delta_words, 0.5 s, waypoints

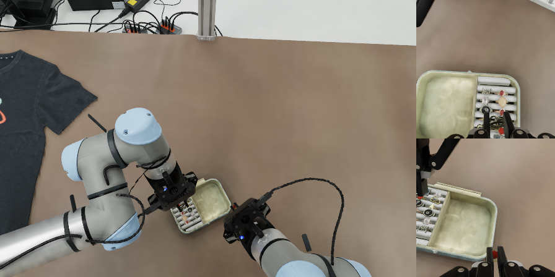R 93 751 129, -24 79 57, 78 -19 59, 9. L -49 763 140, 25 91 -32, -85 5 -53, 18. Camera 844, 2 92 40, 100 -3 0

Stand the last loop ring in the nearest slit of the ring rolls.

R left 2 down 6 near 21 tipaway 4 cw 5 tipleft 9 close 9 L right 6 down 8 near 18 tipnear 14 ccw 3 tipright 2 close 18
